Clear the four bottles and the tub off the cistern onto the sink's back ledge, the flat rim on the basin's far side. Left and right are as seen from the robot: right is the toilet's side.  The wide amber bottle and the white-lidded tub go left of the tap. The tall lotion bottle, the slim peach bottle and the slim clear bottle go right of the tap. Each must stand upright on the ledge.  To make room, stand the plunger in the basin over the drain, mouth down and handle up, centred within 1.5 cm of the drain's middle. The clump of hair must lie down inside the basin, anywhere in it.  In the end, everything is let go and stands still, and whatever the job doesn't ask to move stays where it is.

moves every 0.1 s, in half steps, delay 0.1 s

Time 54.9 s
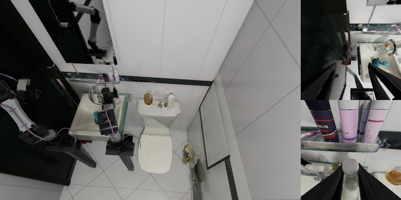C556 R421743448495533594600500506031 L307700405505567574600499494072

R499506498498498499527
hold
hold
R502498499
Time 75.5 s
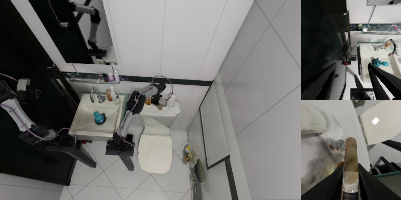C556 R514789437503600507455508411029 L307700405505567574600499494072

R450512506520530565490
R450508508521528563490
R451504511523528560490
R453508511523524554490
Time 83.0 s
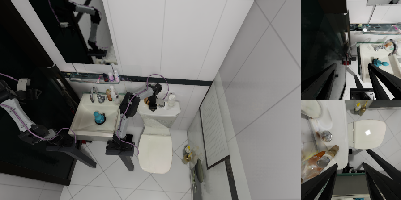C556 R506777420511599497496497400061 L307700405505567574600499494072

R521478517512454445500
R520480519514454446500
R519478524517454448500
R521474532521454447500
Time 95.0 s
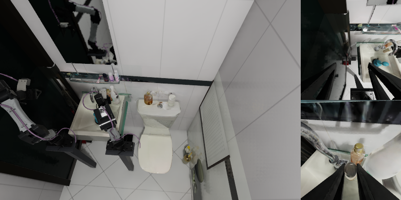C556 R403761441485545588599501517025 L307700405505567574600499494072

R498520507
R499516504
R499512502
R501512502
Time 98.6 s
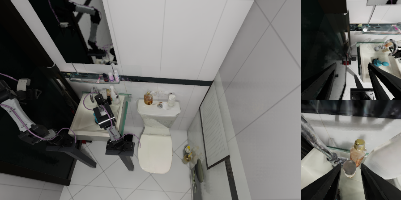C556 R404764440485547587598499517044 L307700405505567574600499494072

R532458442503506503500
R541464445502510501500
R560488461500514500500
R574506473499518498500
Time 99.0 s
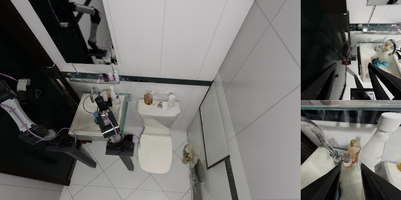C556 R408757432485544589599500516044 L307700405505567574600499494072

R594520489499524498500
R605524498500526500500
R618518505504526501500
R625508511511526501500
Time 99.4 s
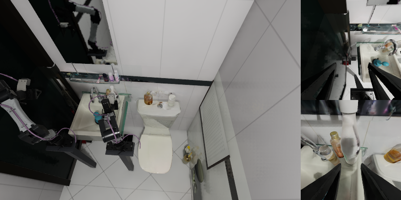C556 R425763429499548588600499502044 L307700405505567574600499494072

R628504514515524500510
R627504517515522500510
R626506519514520498513
R624506520514518498508
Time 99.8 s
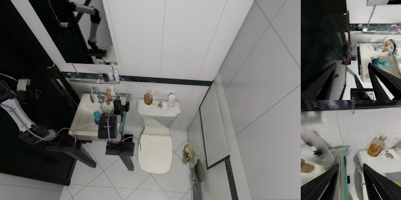C556 R450767429517547587598500481055 L307700405505567574600499494072

R624504522513518496511
R625502524515518496508
R629494531517520493511
R633484540521520492508
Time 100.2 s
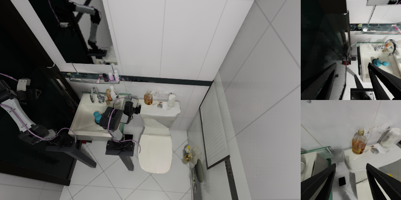C556 R473775428531549581593500464069 L307700405505567574600499494072

R638482541520520490511
R639486538518522489508
R640494532516522489511
R641498530514524490508
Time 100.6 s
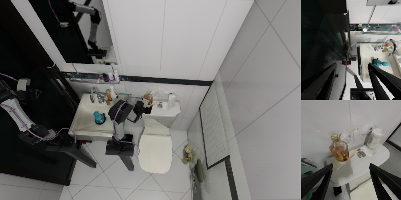C556 R497778431545545577586500450084 L307700405505567574600499494072

R640500526512524490500
R637502522510524491500
R621504527508520492500
R609508528507518494500
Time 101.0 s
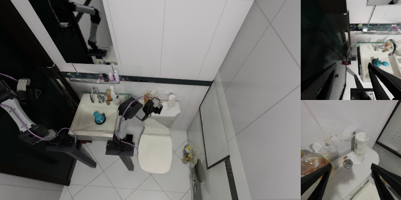C556 R520781434557541571578500438089 L307700405505567574600499494072

R586512534505512495500
R568516535503510497500
R548518530500506500500
R534516524
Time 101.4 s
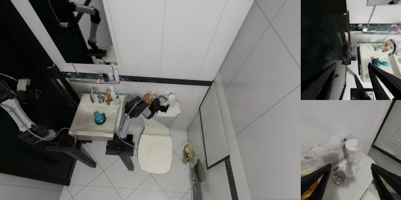C556 R534782440562538569575500433089 L307700405505567574600499494072

R522512513
R514508506
R509508502
R507506502
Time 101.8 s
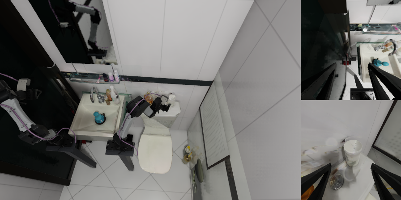C556 R536783442562538569574500433089 L307700405505567574600499494072

R507506502
R509504502
R507504502
R505500503
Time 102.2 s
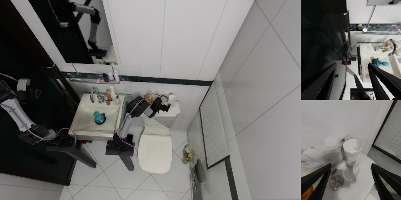C556 R537784442562539568574500433089 L307700405505567574600499494072

hold
hold
hold
hold
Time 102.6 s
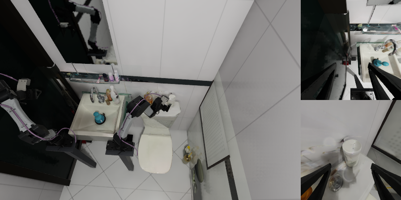C556 R537784442563539568573500432089 L307700405505567574600499494072

hold
R520508519
R537514537
R534514534
R529518529
R523520525
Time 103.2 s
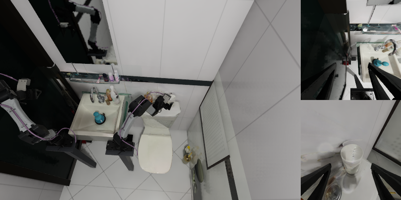C556 R542785447563537568573500432089 L307700405505567574600499494072

R528520527
R517518516
R513518511
R513514509
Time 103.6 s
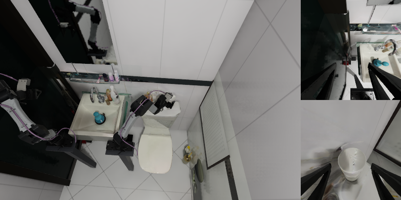C556 R546787452563537568573500432089 L307700405505567574600499494072

R514512513
R511512511
R508512508
R508512508
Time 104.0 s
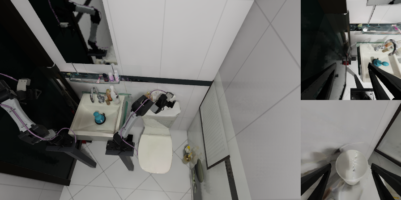C556 R549788454563537568573500432089 L307700405505567574600499494072

R508512508
R508510508
R505508505
R502508501
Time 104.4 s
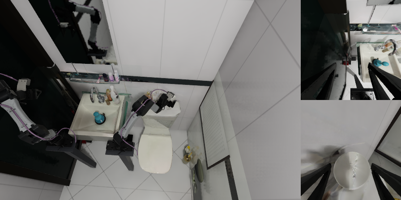C556 R550789456563538568573500432089 L307700405505567574600499494072

R499506498
R499506498
R499506498
R499506498
R499506498
hold
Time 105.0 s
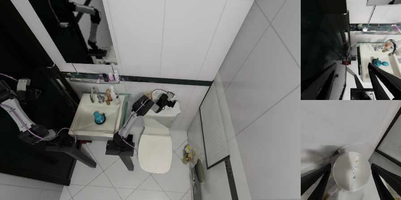C556 R550790456563538568573500432089 L307700405505567574600499494072

hold
hold
hold
hold
R500500500501500498460
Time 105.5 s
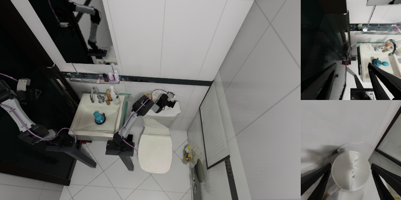C556 R550790455563539567573500432089 L307700405505567574600499494072

R500498500501500498460
R500498500501500498460
R500498500500500500460
R500498500502500499460
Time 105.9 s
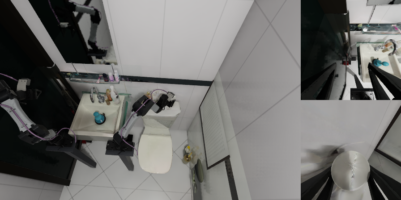C556 R551790455563539567573500432063 L307700405505567574600499494072

R500498500502500499460
R500484500
R500470500
R500444500
R500416500
R500418500
R501420502
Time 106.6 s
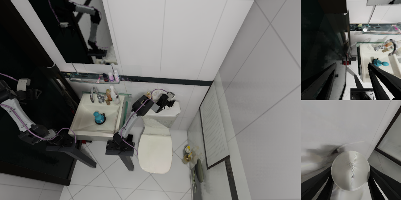C556 R550790455562541566573500432063 L307700405505567574600499494072

R504426505507500494490
R504432505506500492490
R504436507508500492490
R506444507508500492490
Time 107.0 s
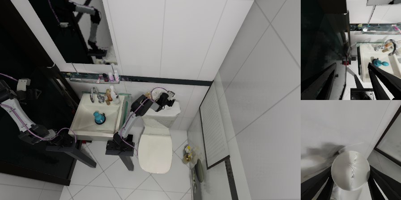C556 R550786455562543566573500432063 L307700405505567574600499494072

R504464505507500494490
R501486504
hold
hold
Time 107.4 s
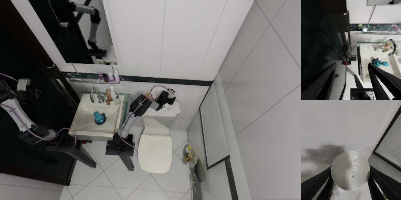C556 R551779455563539567573500432063 L307700405505567574600499494072

R502504499
R500504500
R500504500
R500506500
R500506500
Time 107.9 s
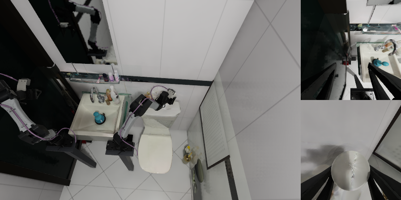C556 R551779455563538567573500432063 L307700405505567574600499494072

R500506500
R500508500
R499508498
R500508500
R500506500
R500506500
R500508500
R500506500
R500506500
R500506500
R481502493
R465498485498496501490
R436488472498492501490
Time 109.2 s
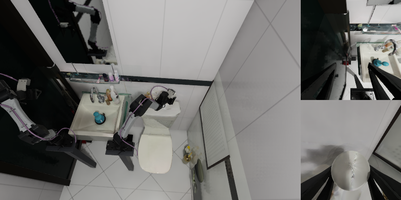C556 R550780454563539567573500432063 L307700405505567574600499494072

R419462468501490498490
R399418474508486492490
R389388481515482488490
R378386480517480487490
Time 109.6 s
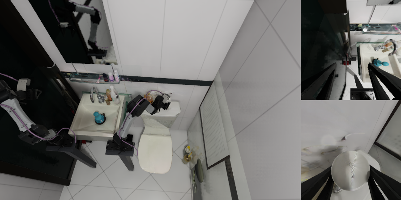C556 R536785445559547566575500434063 L307700405505567574600499494072

R372400473515478488490
R369418470512478490490
R366430466509480493490
R366432466509480493490
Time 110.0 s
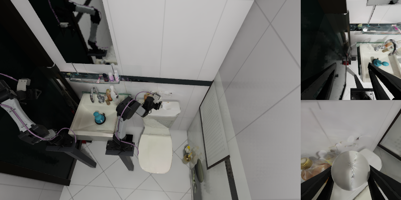C556 R514774439553543574581500442063 L307700405505567574600499494072

R368432466509482493490
R370436463509482493490
R372444458505486496490
R371456455502488499490
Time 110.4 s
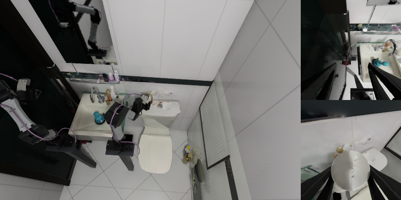C556 R491765434544538582588499453063 L307700405505567574600499494072

R372468450499490502490
R374478448495492504490
R377486445493494504490
R381492444488494503490
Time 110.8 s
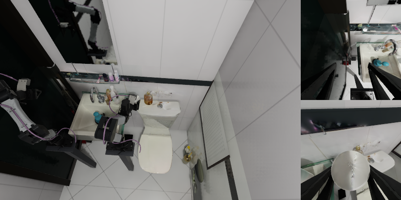C556 R467755429534533588593500464063 L307700405505567574600499494072

R386498440487496504490
R392502439486500502490
R395504436485502500490
R398498439487504497490
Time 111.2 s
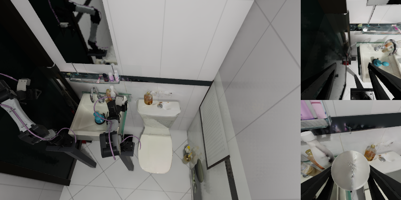C556 R442751422521534592597502477063 L307700405505567574600499494072

R405482443491506496490
R407466449497508497490
R408464451499510498490
R408470453499510496490
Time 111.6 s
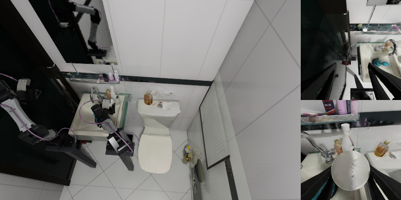C556 R418749414510538592599502488063 L307700405505567574600499494072

R409472455498508494490
R407472465500506494490
R406474474502504493490
R404480489504502493490
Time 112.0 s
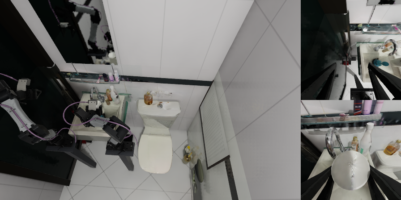C556 R396745408504540591600503494063 L307700405505567574600499494072

R401486500506498492490
R408492521506496492490
R412494535509494493490
R423498552509492495490
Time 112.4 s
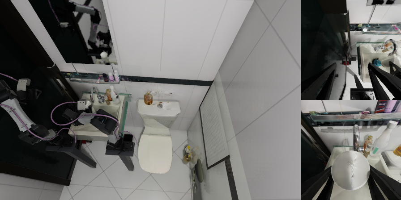C556 R377746408500541591600502499063 L307700405505567574600499494072

R427502566507490496490
R436506578505488496490
R441508587505486496490
R446512596505484496490
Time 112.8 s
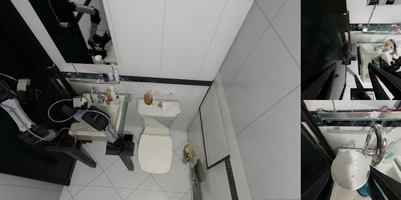C556 R365750418496539592600501504063 L307700405505567574600499494072

R445518602503482497490
R446522612503480497490
R446526614504480499490
R450528605504480499490
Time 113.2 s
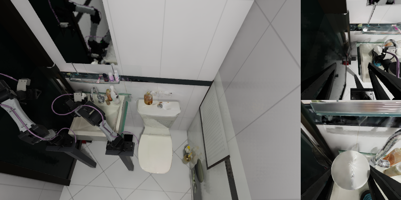C556 R359757435491540591600500510063 L307700405505567574600499494072

R453528594504480499490
R460528573504482499490
R465526561504484501490
R472524541504488501490
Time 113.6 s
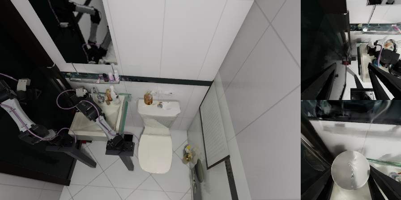C556 R354765450485540590599500516063 L307700405505567574600499494072

R476522527504492501490
R483510515504494499490
R489498511
R490490509
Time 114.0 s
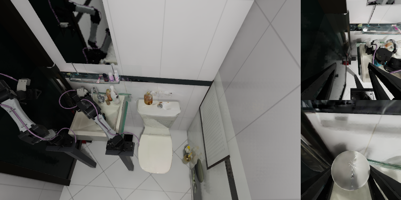C556 R352770454482540590598500520063 L307700405505567574600499494072

R492490508
R494498508
R494504508
R493508506
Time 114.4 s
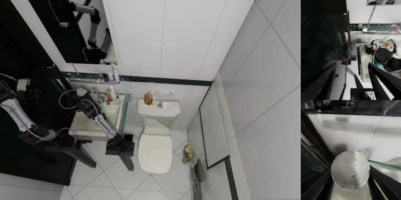C556 R352770454481539590598500521063 L307700405505567574600499494072

R495510505
R495508505
R497510505
R499510502
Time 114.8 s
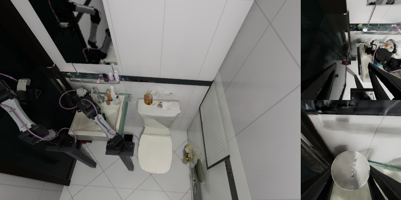C556 R351770454481538591598501521063 L307700405505567574600499494072

R499510502
R499510502
R499510502
R501510502
R502510501
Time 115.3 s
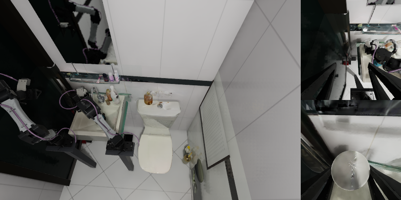C556 R351770455480537591598501521063 L307700405505567574600499494072

R502510499
R502510499
R504510499
R503510497
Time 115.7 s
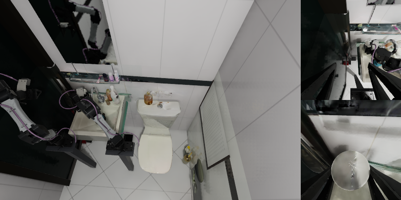C556 R351770455480537591598500521063 L307700405505567574600499494072

R505508496
R503508497
R503508497
R503508497
R503508497
R503508497
R503508497
R503508497
R503508497
R503508497
R503508497
R504506499
R503506497
R504506499498500499527
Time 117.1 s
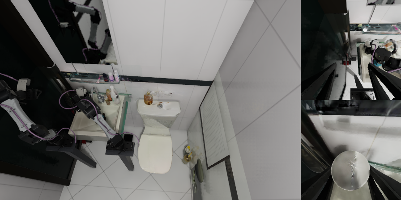C556 R351770455480537591598500521063 L307700405505567574600499494072

R503508497498500499527
R503506497498500499524
R499492502
R495484505506500507500
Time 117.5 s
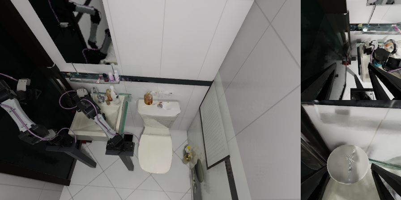C556 R352773454482541589598497521089 L307700405505567574600499494072

R495482505507500509500
R496482495507500509500
R500482485506500507500
R504480468504500505500
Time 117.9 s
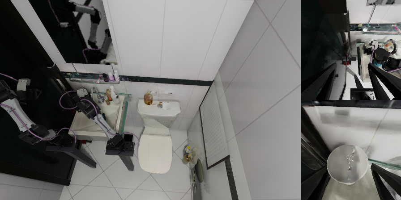C556 R352773454482541590598497521089 L307700405505567574600499494072

R505470459504502507500
R502452441507504509500
R497430430510504512500
R502420416510508514500
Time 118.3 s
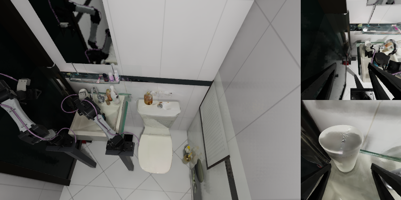C556 R356778446484545588598494521089 L307700405505567574600499494072

R509424411510512514500
R518436406505520511500
R526450406502528508500
R545460415500530506500
